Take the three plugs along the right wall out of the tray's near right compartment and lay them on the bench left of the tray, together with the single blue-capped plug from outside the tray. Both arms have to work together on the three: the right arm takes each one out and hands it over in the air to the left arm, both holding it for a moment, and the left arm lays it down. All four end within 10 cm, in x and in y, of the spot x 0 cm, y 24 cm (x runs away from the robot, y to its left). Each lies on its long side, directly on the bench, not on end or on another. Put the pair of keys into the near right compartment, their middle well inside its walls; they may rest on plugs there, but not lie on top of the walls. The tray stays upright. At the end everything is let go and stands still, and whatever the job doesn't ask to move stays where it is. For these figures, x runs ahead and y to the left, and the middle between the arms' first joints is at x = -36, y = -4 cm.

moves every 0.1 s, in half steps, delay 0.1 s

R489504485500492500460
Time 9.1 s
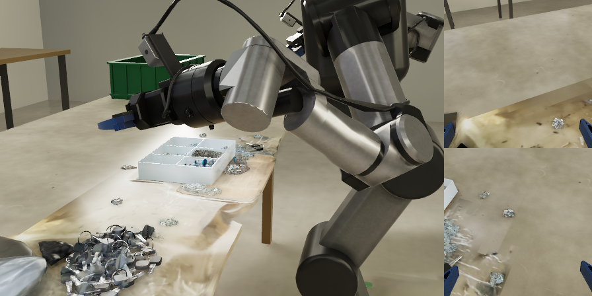C516 R538545649420560491490501599101e642520617 L456546458424529559562500579101e561554437

R478508469501484502460
R456516436499466502460
R438522412497454503460
R428526399497446505461
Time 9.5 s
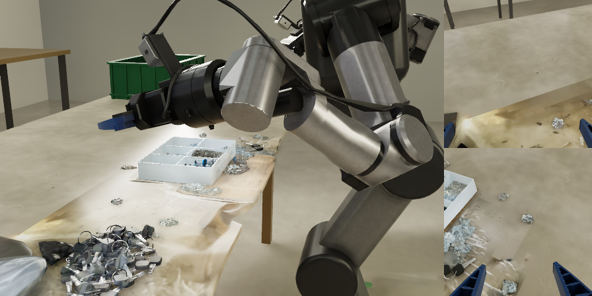C516 R530548638423559474469501595040e636522623 L456546458424529559562500579101e561554437

R424526395497444505477
R424526393495444504492
R424526393497444505500
R427526397499444504500
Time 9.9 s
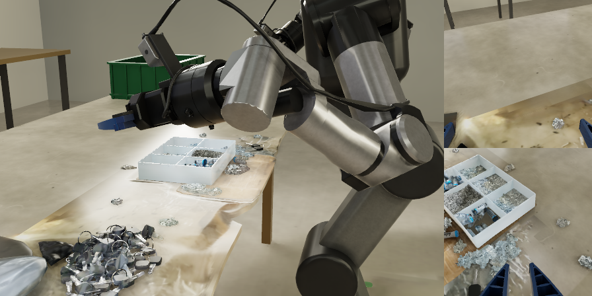C516 R514554616438555444434501575016e620523638 L456546458424529559562500579101e561554437

R428524401501442504500
R444524425509444503500
R460522443520446502500
R474520462528446502500
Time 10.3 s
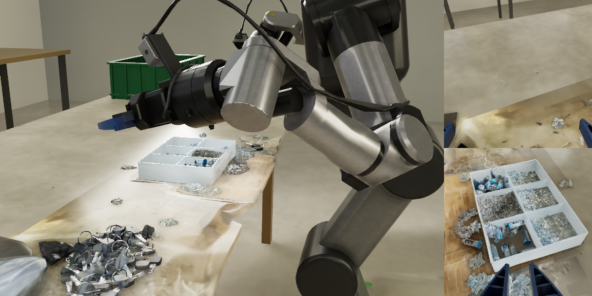C516 R504560600464559428410497543016e595522649 L456546458424529559562500579101e561554437

R480520477533446505500
R482518482535448504500
R483518478535448504500e397470498
R483518478533446505500e399466491
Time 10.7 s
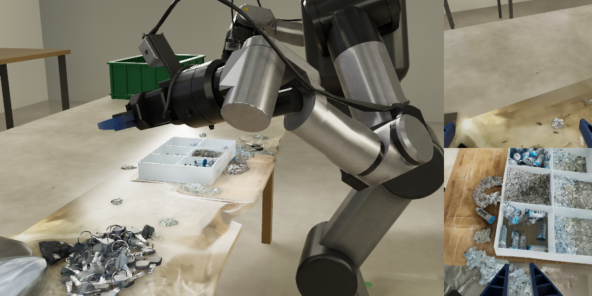C516 R501565595490575435401489503016e573520650 L456546458424529559562500579101e561554437

R487520485535448504500
R485520479535448504500
R485520477535446504500
R485520484537446504500
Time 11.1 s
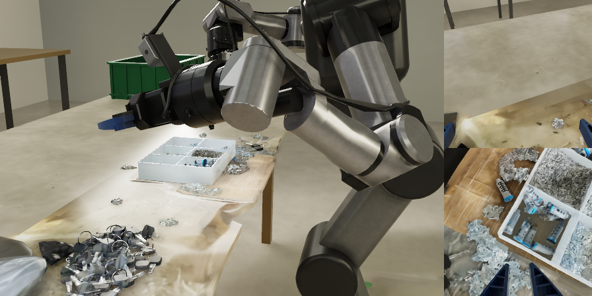C516 R499570591509589456408491463016e554513646 L456546458424529559562500579101e561554437

R485520486537448504500
R485520484537448504500
R485522484537448504500
R487522485537446504500
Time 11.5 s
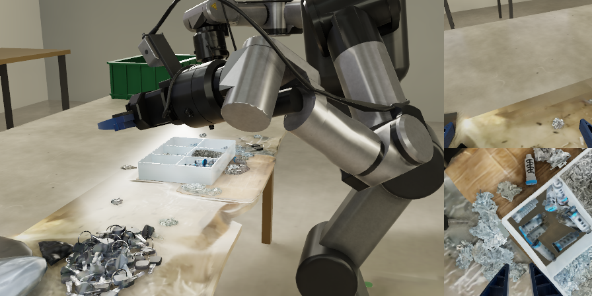C516 R497575588518597486428503430016e537502636 L456546458424529559562500579101e561554437

R487522485536446502500
R485520486536448502500
R483520486535448504500
R485520486535448504500
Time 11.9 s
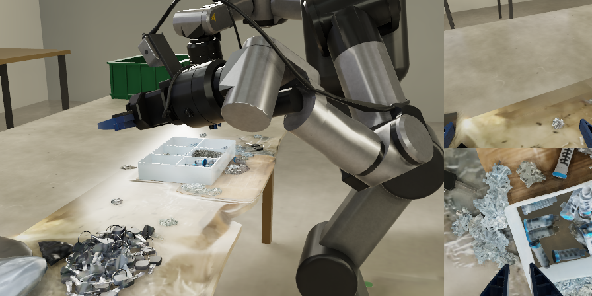C516 R494580586517598514455520413016e526496623 L456546458424529559562500579101e561554437

R489520485534450502500e459476414
R492514488523464501500
R492508494515476502500
R496504499509488502500
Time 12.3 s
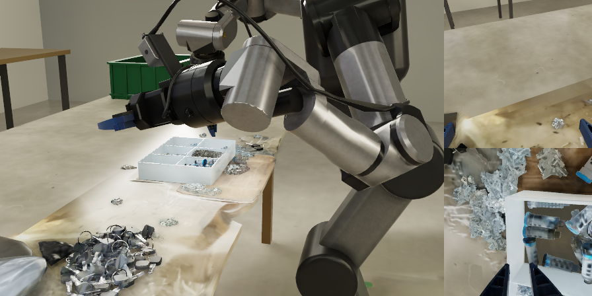C516 R492583583508593536482537409016e519492609 L456546458424529559562500579101e561554437

Re497484484
Re500484492
hold
hold
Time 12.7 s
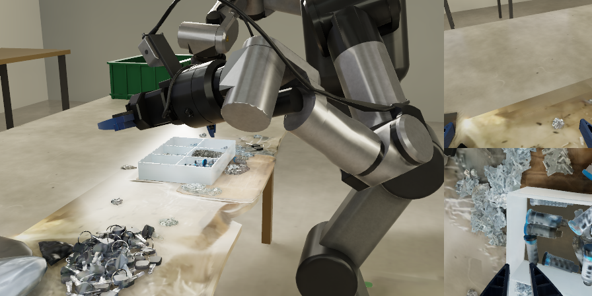C516 R492583583506592539484539409016e518491607 L456546458424529559562500579101e561554437

hold
R499512502498492499500 L500502506499504502500
R494524506498484499500 L502502512497506505500
R497540509498488501500 L502506527495512510460e508494493
R500550506498492501500e497504490 L503508539491518513460e508492493
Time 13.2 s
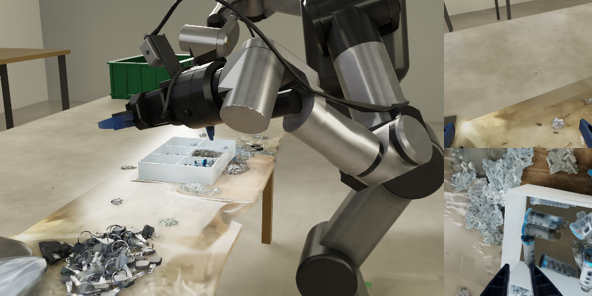C516 R491587583503592538491538408016e518492607 L456546459425527561564504577094e561555437

R504546505e495504485 L506518548488524514460
R500536506 L505516559487528521460
R497524503 L506514567488532522472
R501516502 L506516569486532523489e484498494
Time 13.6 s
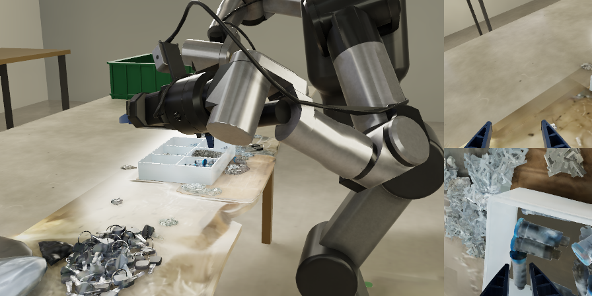C516 R491596584503593538494538408016e517494605 L457549472436524573577524560030e560555437

R498508499498506501500 L504516568487532525500e484492488
R497504497496510499500 L508520567486532523500
R498502494494512500500 L506516567486532523500
R496500493492514502500 L504514570484534524500
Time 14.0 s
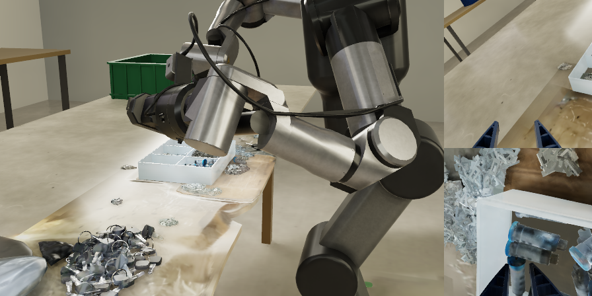C516 R491597583505593536489536407016e517495606 L459552486450522584582544537029e555555436

R498500499494510502500 L504516568484534524500e464486484
R499500504 L506516567484532524500e465482479
R501502504 L508520567484532524500
R501504502 L506516567485532526500
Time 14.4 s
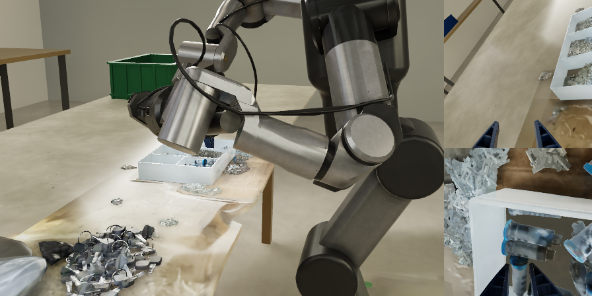C516 R491597584505594533485534407016e518495607 L460556500467525591577562511029e546553435

R501504502498500501484 L506514567484532524500e448484493
R501504502498500501484 L506516567484534524500e444476488
R501502502500500500489 L508518567482534524500
R501502502500500500489 L506516567484532524500
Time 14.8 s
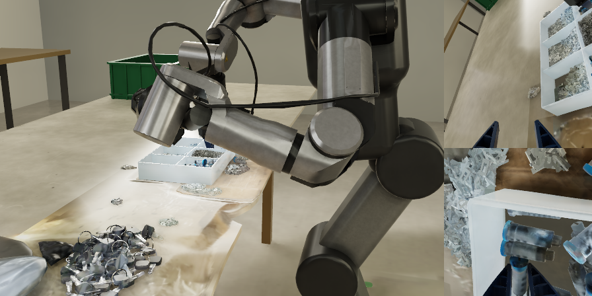C516 R490597583505594532485533407013e518495607 L461560513484532593564575485029e535551435

R501496502500500500489 L506514567485532526500
R501490502 L506514567485534526500e435474507
R500468500 L506514567482534524500e433466506
R497448497 L505518565482532524500
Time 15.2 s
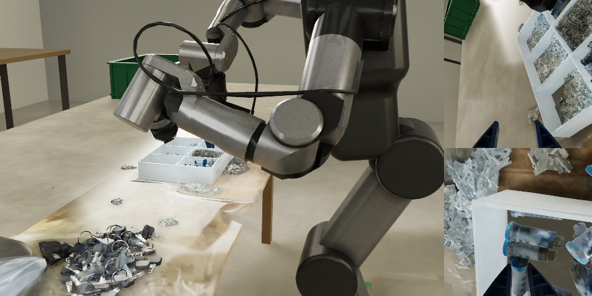C516 R491595584506594533485533407012e518493609 L463563527500541591543582463029e523548439

R487438485490500503490 L506516567485534526500
R481436479481502506490 L508516567485534526500
R472452471465504509490 L506514567485532526500e435466532
R466470462453504512490 L506514567482532524500e433458535
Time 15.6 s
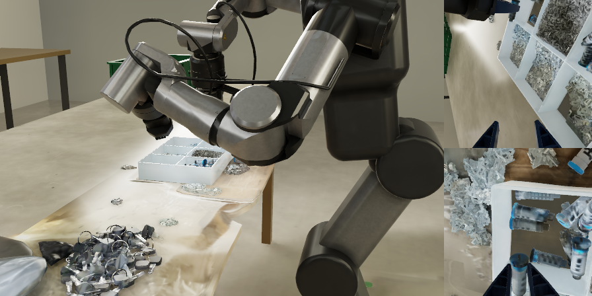C516 R489585581504597523484523404012e521489613 L464566539510551585519583448029e511544445

R466482464447508512490 L506516563482532524500
R468486462445508512490 L505514563485532526500
R466488464445508512490 L506512553487526521500
R466488464445506510490 L505508544490522516500e460466535
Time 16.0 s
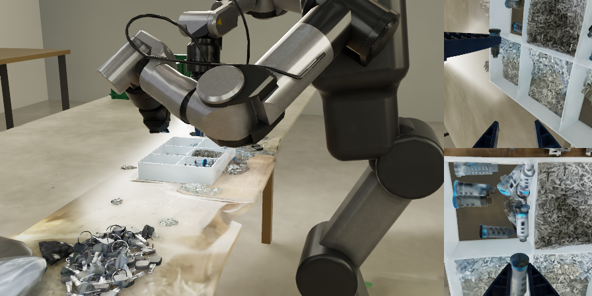C516 R481581571494598480480479404012e530492629 L465570552519564574490577437029e500538455

R465488467445508510490 L503506530493514511500e470464519
R463488467445510512490 L499504517494508508500
R466488471447508512490 L500504506497504503500
R469490472450508509490
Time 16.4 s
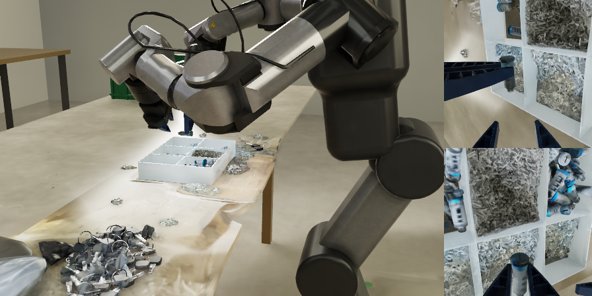C516 R474578563485581444481442421012e538502637 L465571557520568571481573435029e495533458

R475492480462508507490 Le492482494
R483496486476506503490e516552504 Le491480492
R491496490488502502490e508532500
R494498495
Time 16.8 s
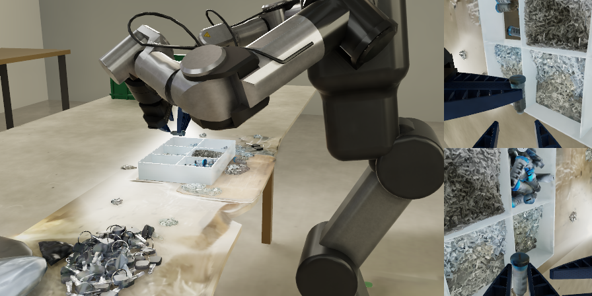C516 R470577560480569430480427434012e542512639 L465571557521568570480573435029e494532458

R498496499
R498496499
R498496499
R498496499
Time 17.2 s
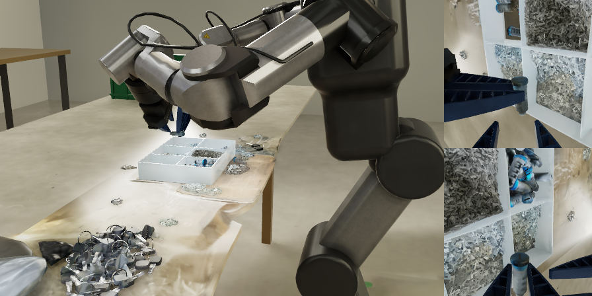C516 R470577560480568430481427434012e542513639 L465571557521568570481573435029e494531458

R498496499
hold
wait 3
L502508508
L506516513
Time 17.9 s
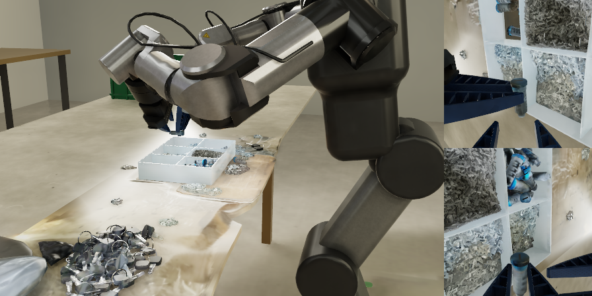C516 R470577560480568430481427434012e542513639 L465571557520568570481573435029e494532458

L510526520
L511534524
L510528520
L508518514
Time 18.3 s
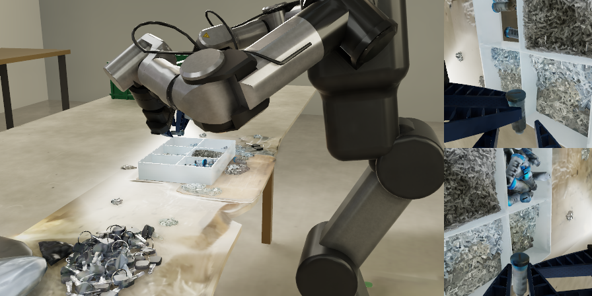C516 R470577560480568430481427434012e542513639 L467576561520568570480573435029e495534460

L504508507500498500471
L503504503500498500471
L504502499500500500486
L504502501500500500490
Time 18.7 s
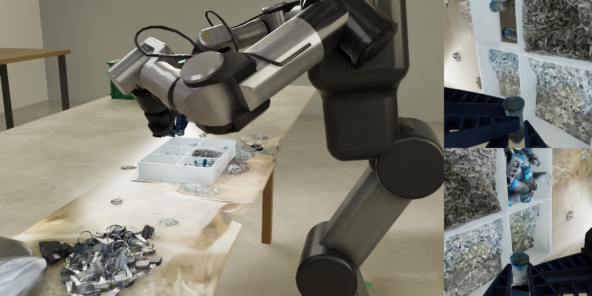C516 R470577560480568430481427434012e542513639 L467577562519568570481573434012e495534461

L504502501499500498490
L504502501499500498490
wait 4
R500500500500500500516
R501500502500500500516
